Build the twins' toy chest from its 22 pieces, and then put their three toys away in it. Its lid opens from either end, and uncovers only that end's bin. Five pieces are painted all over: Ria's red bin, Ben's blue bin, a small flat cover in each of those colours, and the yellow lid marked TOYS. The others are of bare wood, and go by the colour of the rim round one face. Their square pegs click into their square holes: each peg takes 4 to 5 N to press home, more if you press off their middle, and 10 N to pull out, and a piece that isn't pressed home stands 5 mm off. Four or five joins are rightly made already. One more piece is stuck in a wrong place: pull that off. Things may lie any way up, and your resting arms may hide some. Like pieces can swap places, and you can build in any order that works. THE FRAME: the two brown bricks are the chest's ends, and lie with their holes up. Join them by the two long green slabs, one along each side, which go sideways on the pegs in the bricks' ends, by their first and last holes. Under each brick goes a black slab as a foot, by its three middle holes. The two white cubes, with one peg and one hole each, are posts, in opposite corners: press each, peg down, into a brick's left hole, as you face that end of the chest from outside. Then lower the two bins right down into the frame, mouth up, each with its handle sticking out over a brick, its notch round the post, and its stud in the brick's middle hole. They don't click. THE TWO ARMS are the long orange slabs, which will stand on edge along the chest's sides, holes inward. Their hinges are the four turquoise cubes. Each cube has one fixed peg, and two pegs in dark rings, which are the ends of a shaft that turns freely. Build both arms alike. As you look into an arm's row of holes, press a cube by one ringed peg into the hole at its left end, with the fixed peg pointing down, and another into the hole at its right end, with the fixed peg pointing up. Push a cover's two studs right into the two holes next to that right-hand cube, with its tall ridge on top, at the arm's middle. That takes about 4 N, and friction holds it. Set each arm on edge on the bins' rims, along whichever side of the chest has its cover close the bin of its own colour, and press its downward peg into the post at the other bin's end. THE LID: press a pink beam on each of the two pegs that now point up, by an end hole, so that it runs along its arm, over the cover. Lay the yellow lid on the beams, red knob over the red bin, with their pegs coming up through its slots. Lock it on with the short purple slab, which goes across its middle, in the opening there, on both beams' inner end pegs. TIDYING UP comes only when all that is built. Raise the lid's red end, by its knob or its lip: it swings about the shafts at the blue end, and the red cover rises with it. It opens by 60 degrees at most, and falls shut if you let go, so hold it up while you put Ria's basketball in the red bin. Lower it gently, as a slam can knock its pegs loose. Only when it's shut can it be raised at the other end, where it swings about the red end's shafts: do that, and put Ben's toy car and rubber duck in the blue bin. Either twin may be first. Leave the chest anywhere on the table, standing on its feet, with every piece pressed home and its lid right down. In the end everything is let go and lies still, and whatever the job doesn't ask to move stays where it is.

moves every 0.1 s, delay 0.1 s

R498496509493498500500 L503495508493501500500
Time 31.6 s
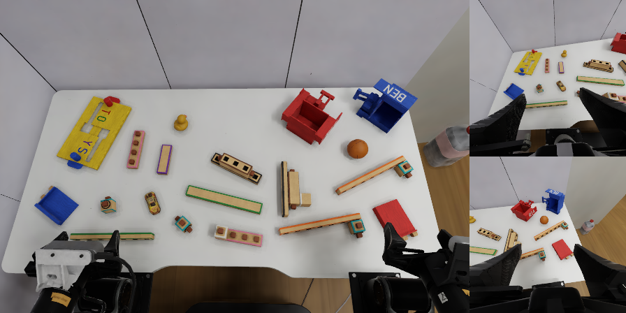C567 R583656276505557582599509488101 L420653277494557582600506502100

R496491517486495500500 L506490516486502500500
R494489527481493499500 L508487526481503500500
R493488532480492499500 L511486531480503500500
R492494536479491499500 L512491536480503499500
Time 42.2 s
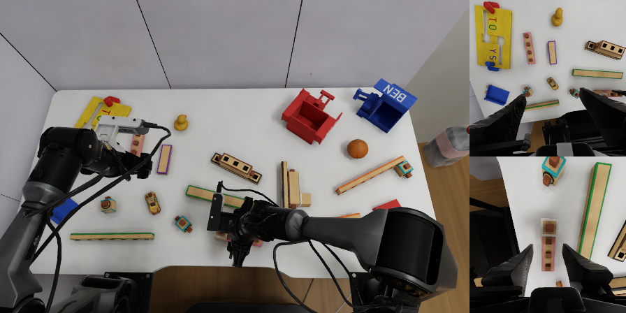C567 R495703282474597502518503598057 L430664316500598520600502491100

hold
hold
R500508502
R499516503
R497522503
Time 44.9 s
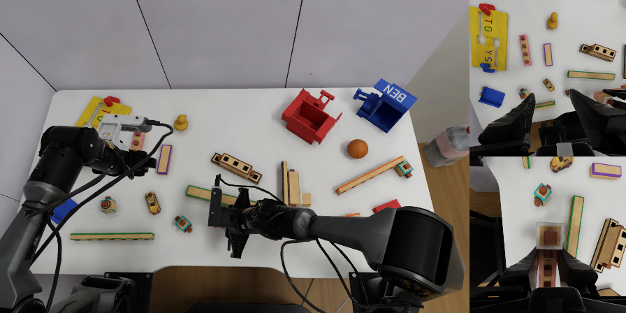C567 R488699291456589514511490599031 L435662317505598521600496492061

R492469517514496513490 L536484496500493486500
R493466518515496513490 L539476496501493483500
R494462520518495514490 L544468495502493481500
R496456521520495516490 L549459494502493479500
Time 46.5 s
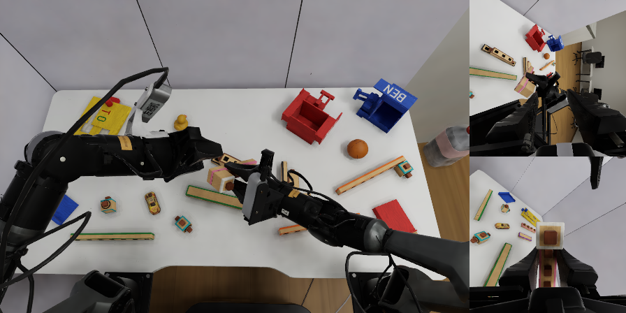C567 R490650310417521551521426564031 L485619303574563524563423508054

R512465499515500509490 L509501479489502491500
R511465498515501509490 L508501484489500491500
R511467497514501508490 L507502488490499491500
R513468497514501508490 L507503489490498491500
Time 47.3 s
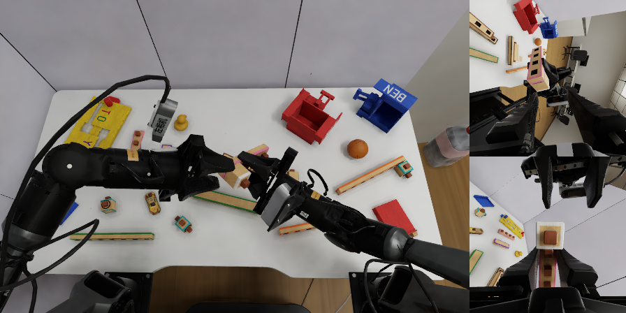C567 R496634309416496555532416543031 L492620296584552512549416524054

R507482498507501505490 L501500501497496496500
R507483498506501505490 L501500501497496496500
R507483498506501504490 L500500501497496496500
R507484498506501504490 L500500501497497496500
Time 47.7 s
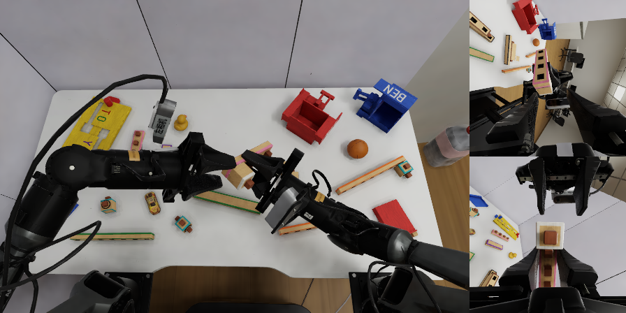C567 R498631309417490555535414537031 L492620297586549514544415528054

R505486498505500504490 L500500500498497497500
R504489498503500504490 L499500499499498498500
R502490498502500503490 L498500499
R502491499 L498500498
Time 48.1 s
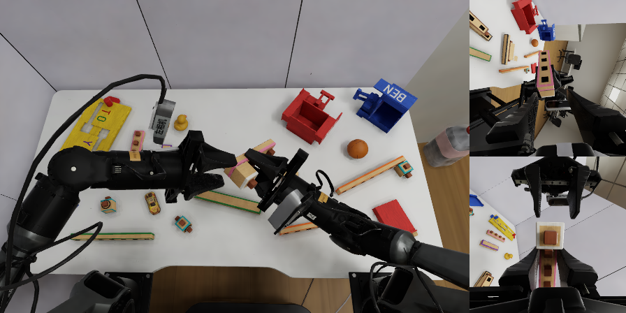C567 R499629309417487555537413534031 L493620297587547515542414530054

R502492499 L498500498
R501492499 L498501498
R501492499 L498501498
R501492499
R501493499
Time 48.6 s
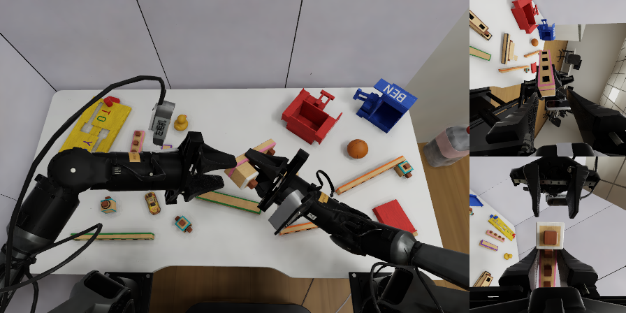C567 R499629309417487555537413534031 L493620297587547515541414530054

R501492499
R502492499
R502493499
R501493499
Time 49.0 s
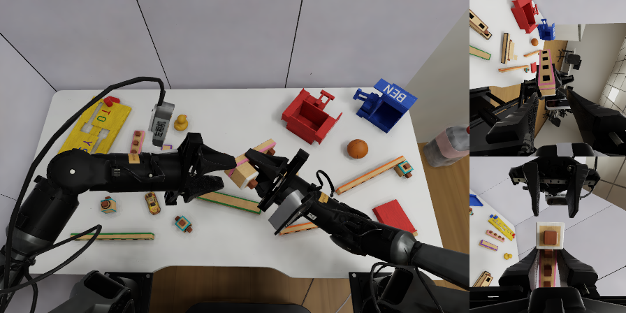C567 R499629309418486555537413534031 L493620296587547515541414530054

R501493499
R501492499
R501492500
R501493500
R501493499
R501493499
R501492499
R501492500
R501493500
R501493499
R501492499
R501492499
R501492500
R501493500 L507506500499500499500
R501493499 L512511500
R501492499 L515514501
R501492499 L515514500499501499500
R501493499 L511511501
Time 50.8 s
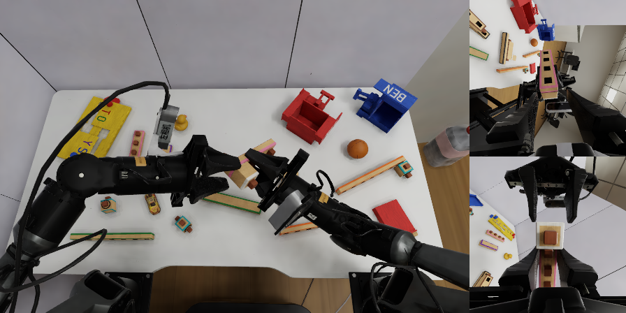C567 R499629309418486555537413534031 L495623297588545517539413531054

R501493500 L511509501
R501492500 L511507501
R501493499 L511508500
R501493499 L511508500
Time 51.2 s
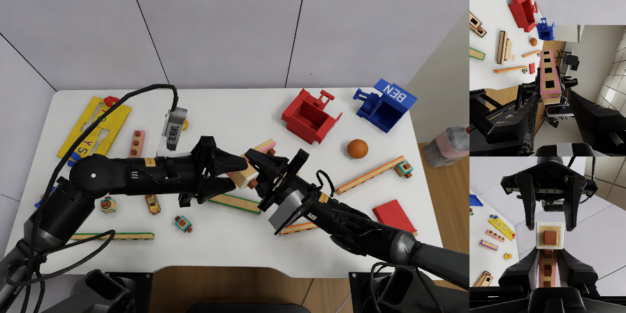C567 R499629309418486555537413534031 L498625297588545516538413532054

R501492499 L511508500
R501492500 L511508501
R501493500 L509507500
R501493500 L506506500500502501460
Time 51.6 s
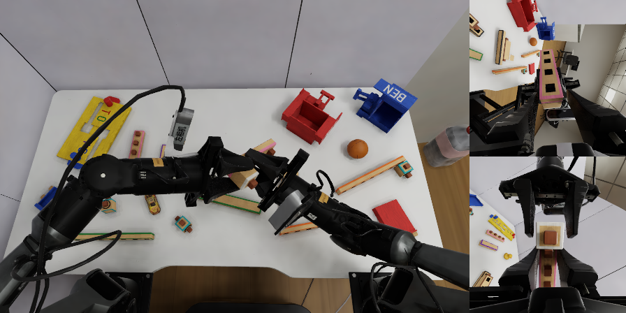C567 R499629309418486555537413534031 L500626298588545516538413532054

R501492499 L504505499500502501460
R501492499 L503504499500502501461
R501494499 L503503499500501501470
R501493499 L503503499499501501470
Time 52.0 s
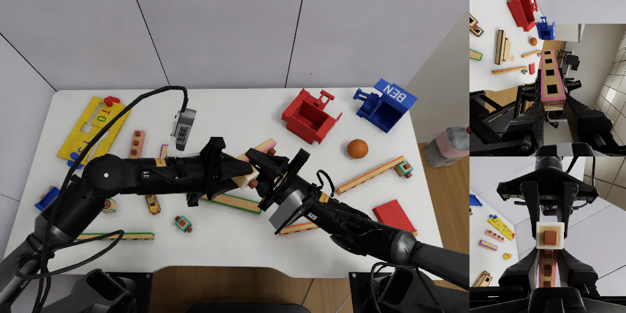C567 R500629309418486555537413533031 L501626298588545516538413532031

R501493499 L503503499499501501470
R501493499 L503503499
R501493499 L503503499
R501493499 L503503499
R501493499 L503503499
R500493499 L502503499
R500493499 L502502499
R500493499 L502502499
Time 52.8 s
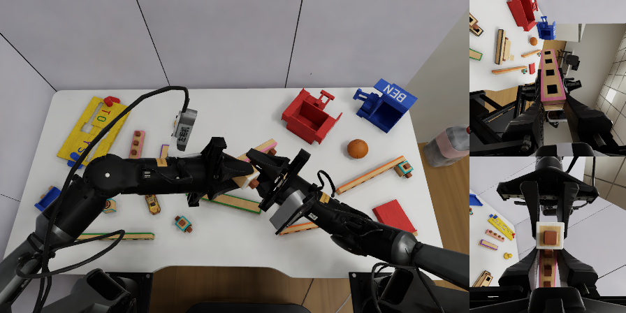C567 R500629309418486555537413534031 L501627298588545516539413532031

R499493499 L502502499
R499492499
R499492499
R499492499
R499495501500500501490 L502501494499503500490
R498499503 L503502489498504500490
R497502505499501499490 L504502484498506501490
R497505507498501499490 L505502480497507501490
R497507509497502498490 L507503472495510501490
R497508511496502498490 L509504463493514501490
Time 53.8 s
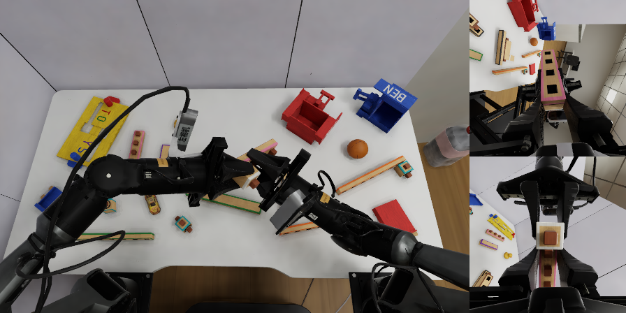C567 R500629309418487556537413534031 L501627298588545517539414532031

R497509512496502497490 L510505456492517501490
R497510513496503497490 L511505449491520501490
R497509512496503497490 L511505450491519501490
R497510513496503497490 L512506445490521501490
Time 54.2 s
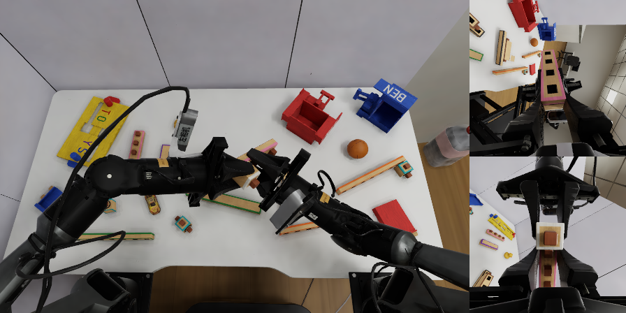C567 R500629309418487556537413534031 L501627298587546517539414532031

R497511514495503497490 L513506440489523501490
R497510514495503497490 L512506439489524501490
R497510514496503497490 L512506436488525501490
R497510515496503497490 L513506433487526501490
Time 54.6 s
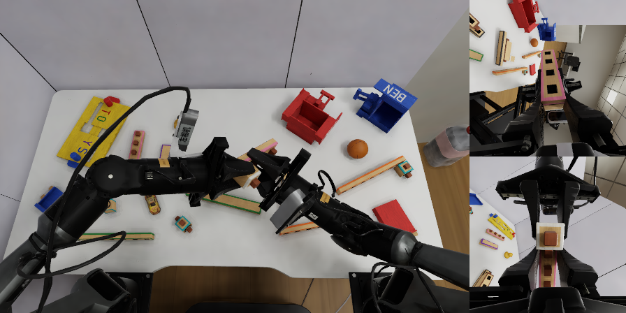C567 R500630309418487556537413534031 L502627298587546517539414532031

R497510516496503497490 L513506430487528500490
R497510516496503498490 L513505428486528500490
R496509516495502497490 L512505429487529501490
R496508515495502497490 L511505429488529502490
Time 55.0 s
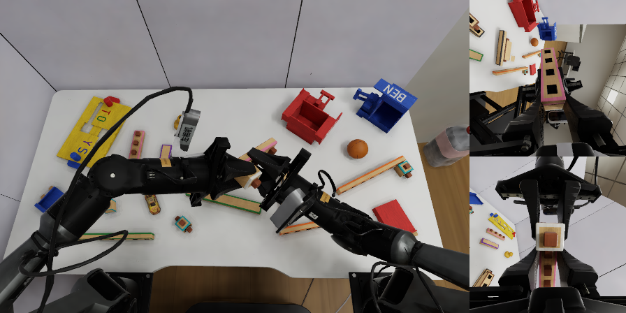C567 R501630310418488556537414534031 L502628298587546517539414532031

R496506514495503496490 L511505429489528502490
R496505512495504496490 L511505429489526503490
R496505512496504497490 L511504429488525502490
R495506513498505498490 L511503429488525501490
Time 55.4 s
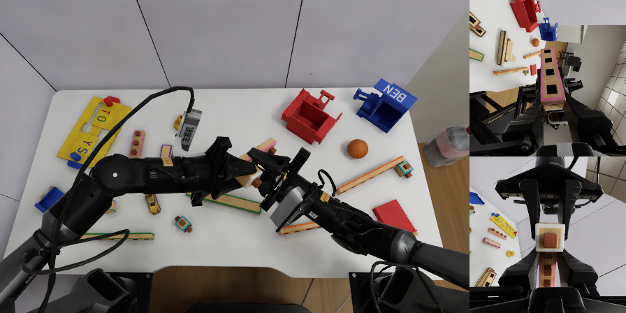C567 R501631310418489557536414536031 L502629299587547517540415533031

R495506513498503497490 L510502428488527500490
R496503512499502498490 L510502428488528500490
R495503512498502498490 L510502428488527500490
R495503512498502498490 L510502428488527500490
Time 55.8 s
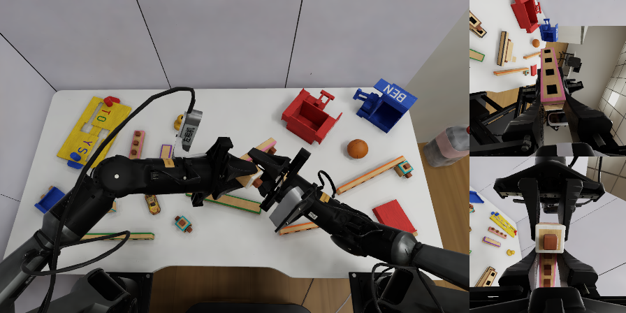C567 R501631310419490558537414536031 L503629299586547518540415533031

R495503512498502498490 L510502428488527500490
R495503512498502498490 L510502428488527500490
R495503512498502498490 L510502428488527500490
R495503512498502498490 L510502428488527500490
R495503512498502498490 L510502428488527500490
R496503512498502498490 L510502428488527500490
R496503512498502498490 L510502428488527500490
R495503512498502498490 L510502428488527500490
R495503512498502498490 L510502428488527500490
R496504512498501498490 L509502428488528500490
R495504512498501498490 L509502428488528500490
R495504513498502498490 L509501428488528500490
R495504512498502498490 L509501428488528500490
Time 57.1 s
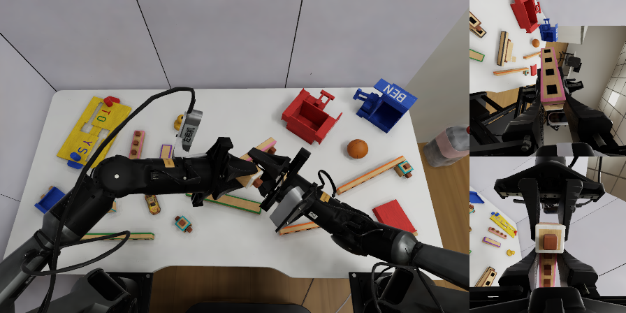C567 R501631310419490557536414536031 L503629299586547518540415533031

R496504512498502498490 L509502428488528500490
R496504512498502498490 L509502428488528500490
R495504512498502498490 L509502428488528500490
R496504512498502498490 L509501428488528500490
R496504512498502498490 L509502428488528500490
R495504512498502498490 L509502428488528500490
R495504512498502498490 L509502428488528500490
R496504512498502498490 L509501428488528500490
R496504512498502498490 L509502428488528500490
R495504512498502498490 L509502428488528500490
R495504512498502498490 L509502428488528500490
R496504512498502498490 L509502428488528500490
R496504512498502498490 L509501428488528500490
R495504512498502498490 L509501428488528500490
R496504513498502498490 L509502428488528500490
R496504513498502498490 L509502428488528500490
R495504512498502498490 L509502428488528500490
R495504512498502498490 L509502428488528500490
R500500500500500500490 L500500500500500500490
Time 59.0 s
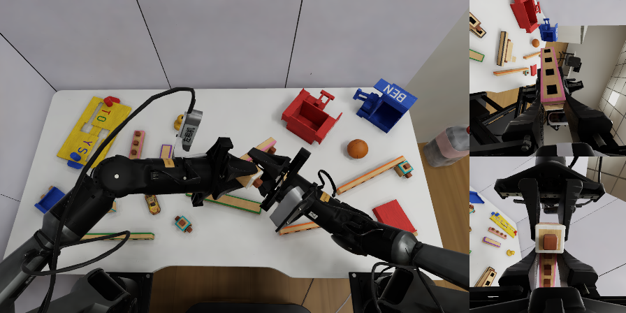C567 R501631310419490557536414536031 L503629299586547518540414533031

hold
R499503502 L502500494
R499504502 L502499493498503500490
R499504502 L502500492498503500490
R498504502 L505491490497501496490
R498504503 L509482488495499493490
R498504502 L507467492491496487490
R498504502 L505452495489494481490
R497505501 L501438498487493475490
R497506501 L499424500484491470490
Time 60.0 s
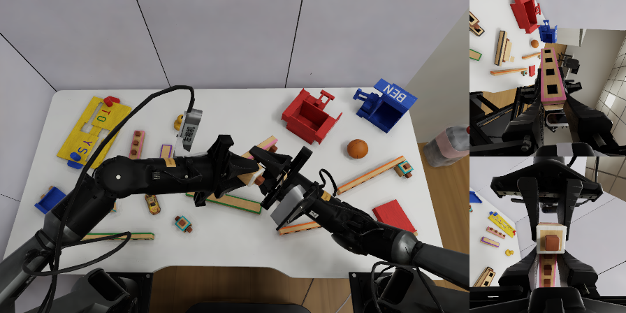C567 R502631311419489558538414536031 L503628299587545519537414536031

R497507501 L495411503482489466490
R497511501498500497490 L495418502486490470490
R497519501497500494468 L490412505488488468490
R496527500495499492468 L490421504493490473490
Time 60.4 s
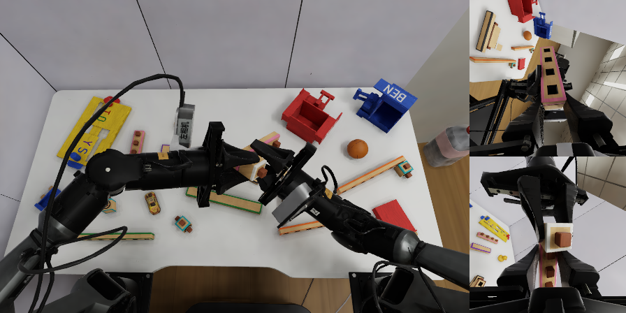C567 R502624311421481558543416532034 L504620299592535517522416550031

R496531500493499491468 L490428503496491476490
R496535501492499490490 L485417506496489473490
R496538501491499490490 L485421507499489475490
R495540502491500489490 L485426507501490477490
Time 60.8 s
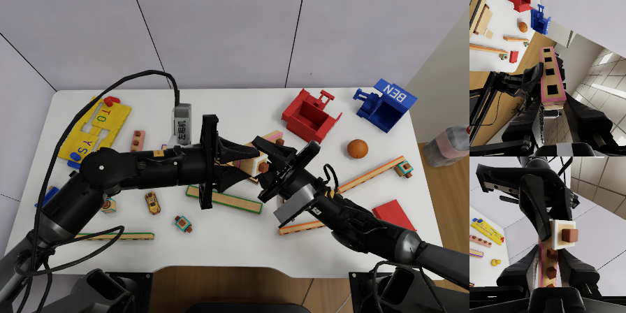C567 R502619310421476557546416528034 L505615299595528517513421560031

R496543502490500488490 L480415510502487474490
R496546502489500488490 L479420510504488476490
R495548502488499487490 L480425510506488479490
R495551502487499487490 L480430510509489482490
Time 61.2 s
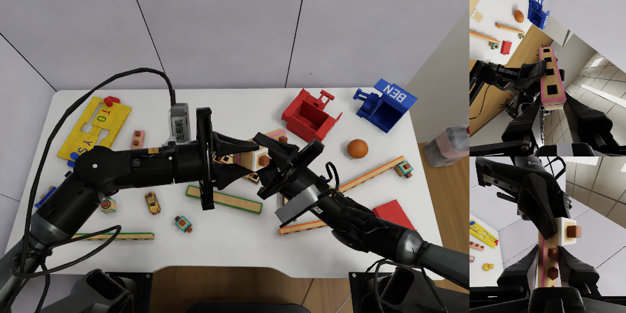C567 R502615310422471556549416524033 L505611299596521517504426567031

R495554502486499486490 L474416512508486476490
R495555502486499486490 L474417512509486477490
R495556502486499486490 L474421512511486479490
R495560503485500485490 L475425511513486482490
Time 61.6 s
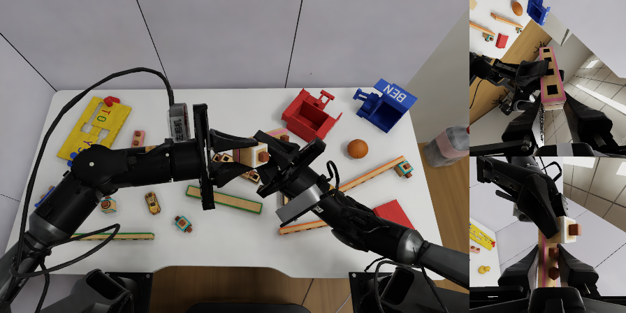C567 R502613310423468555550417523032 L505608299597517517500430572031

R495560503484499485490 L475426511514486482490
R495560502485499485490 L475426512514486482490
R495561502485499485490 L475426512514486482490
R495561503484500485490 L475426512514486482490
R495561503484500485490 L475426512514486482490
R495561502485499485490 L475427512514486482490
R495561502485499485490 L475426512514486482490
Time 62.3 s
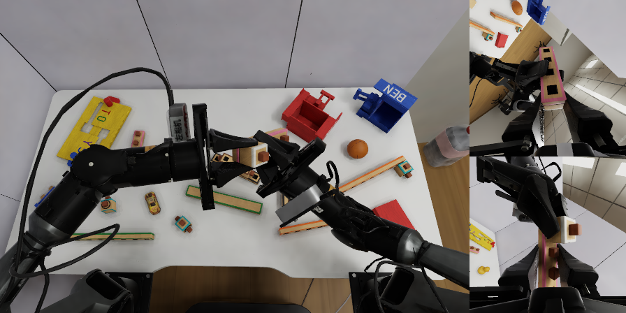C567 R502613310423468555551417522032 L505608299597517517499431572031

R495561502484499485490 L475427512514486482490
R495561503484499485490 L475427512514486482490
R495561503484499485490 L475427512514486483490
R495561503484499485490 L500500500500500500490
R495561503484499485490
R495561503484499485490 L498492501
R494555503487500485490 L496484502505498497490
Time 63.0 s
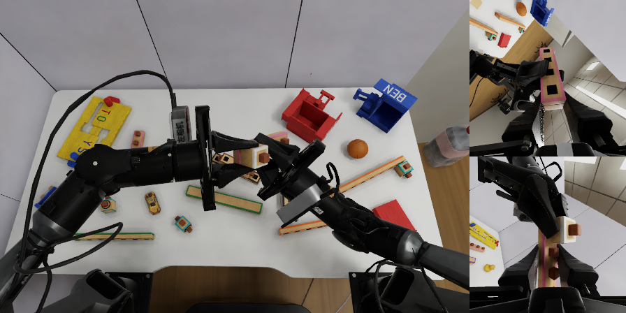C567 R503616310422471556550418527032 L505611300597519516500434575031

R494550502489500485490 L495479501506498496490
R494549502490500485490 L495478501506498495490
R493548502490499485490 L495478500506498495490
R493548502490499485490 L495478501506498495490
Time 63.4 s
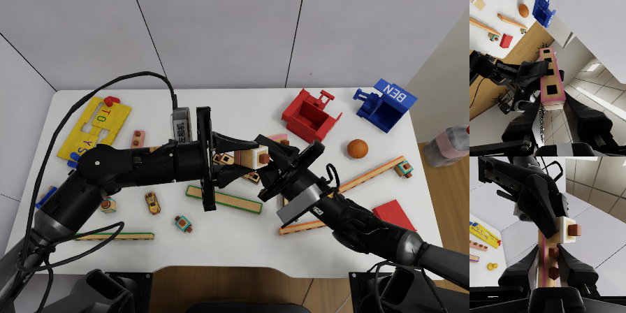C567 R503617310422472557550418528032 L505612300597520516501434575031

R495535502493500489490 L495478501506498495490
R498509501498500496490 L495478501506498495490
R500497500500500500490 L495478501506498495490
R498503501 L495478501506498495490
R497508502498500497490 L496480501505498496490
R497511502496499497490 L496484500504498496490
R497514502495499497490 L497487500503499497490
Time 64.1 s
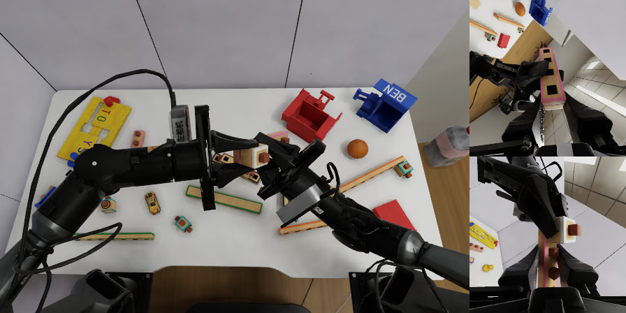C567 R503615310423470556550417525032 L505610299597518517500432573031

R497515502495499497490 L497488501502499497490
R497516502494499497490 L498489501502499497490
R498516502494499497490 L498489501502499497490
R498516503494499497490 L498489501502499497490
R498516503494499497490 L498489501502498497490
R497516502494499497490 L498489501502498497490
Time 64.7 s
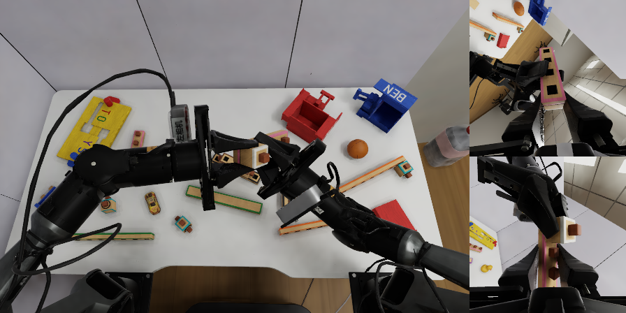C567 R503614310423470556550417524032 L505609299597518517500431572031

R497516502494499497490 L499495501500499499490
R497516502494499497490 L501507501497500501490
R497517503494499497490 L502513501495500502490
R497517503494499497490 L501511501496500501490
R497516503494499497490 L501510502496499501490
R497516502494499497490 L501510502496500501490
R497516502494499497490 L501510502496500501490
R497516502494499497490 L501510502496500501490
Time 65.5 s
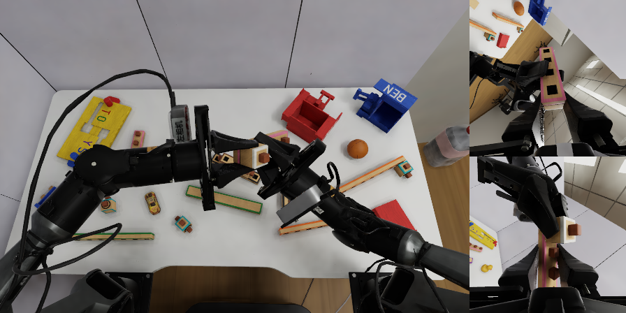C567 R503615310423470556550417524032 L505609299597518517500431573031

R497516503494499497490 L501510501496500501490
R497516503494499497490 L501510501496500502490
R498514502495500497490 L501509502496500502490
R498514502495500497490 L501509502497500501490
R498514502495500497490 L501509501497500501490
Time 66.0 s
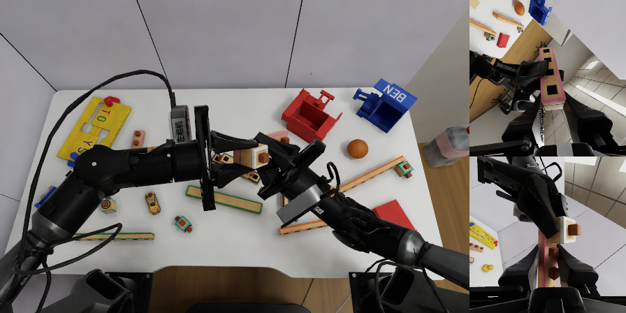C567 R503615310422470556550417525032 L505610299597518517500432573031

R497514502495499497490 L501509501497500502490
R497514502495499497490 L501509502497500502490
R497514502495499497490 L501509501497500502490
R498513502495500497490 L501508501497500501490
R498514502495500497490 L501509501497500501490
R498514502495500497490 L501509501497500502490
R497513502496499497490 L501509501497500502490
R497513502496499497490 L501509501497500502490
R497513502495500497490 L501508501497500501490
R498513502495500497490 L501508501497500501490
R498513502496500497490 L501509501497500502490
R497514502496500497490 L501509501497500502490
R497513502496500497490 L501508501497500501490
R497513502496499497490 L501508501497500501490
R497513502496499497490 L501509501497500502490
R498513502496500497490 L501509501497500502490
R498513502495500497490 L501508501497500502523
R498513502495500497490 L501508501497500501523
R497514502496500497490 L501508501497500501518
R498508502 L501511501497500502500
R499503501 L501513501498500504500
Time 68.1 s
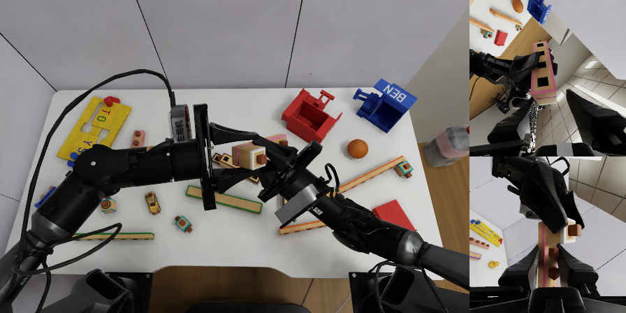C567 R502618310421475556547416528032 L505608299597516517498432574052

R499502501 L501513501498500504500
L501513501498500503500
L501513501498500503500
L501513501498500504500
L501513501498500504500
L500513501497500503500
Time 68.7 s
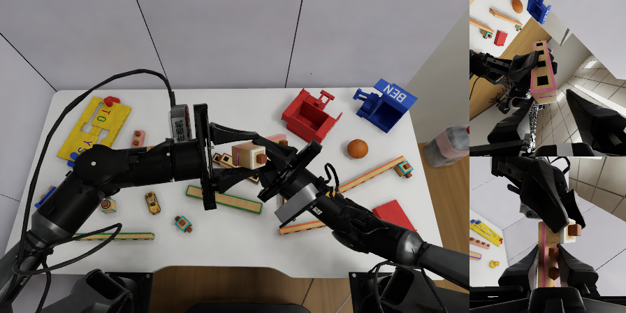C567 R502619311422475557547416528032 L505608300597516517498432573052

L500513501497500503500
L501513501497500503500
L501513501497500503500
L500513501497500503500
L500513501497500503500
L501513501497500503500
L501513501497500503500
L500513501497500503500
L500513501497500503500
L501513501497500503500
L500513501497500503500
L500513501497500503500
L501513501497500503500
L501513501497500503500
L500513501497500503500
L500513501497500503500
L500513501497500503500
L501513501497500503500
L501513501497500503500
L500513501497500503500
L500513501497500503500
L496515502497500502500
L491517503497501501500
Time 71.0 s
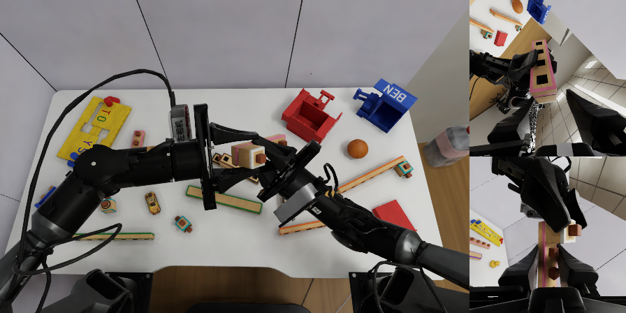C567 R502619311422475557547417528032 L505608300597516517498432573052

L492517502497501501500
R501498500 L492518505497501502500
R501498500 L494518505497501503500
R501498500 L494519505497501503500
